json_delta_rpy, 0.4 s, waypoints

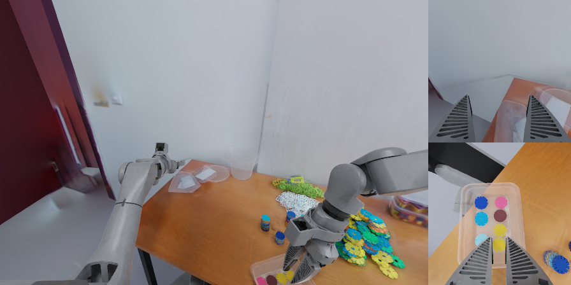R 49 -203 20, -6 27 -96, 97 22 0, 27. L 508 233 117, 88 1 -47, 1 -100 -1, 119. Base. Camera -240 25 584, 90 -1 -43, -1 -100 0

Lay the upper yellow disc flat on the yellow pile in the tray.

{"right": {"position": {"x": 0.3, "y": 2.5, "z": 1.2}, "grip": 0.23}, "left": {"position": {"x": -0.1, "y": 0.0, "z": 0.2}}, "base": {"forward": -0.5, "left": -0.2, "turn_left": 0.0}}
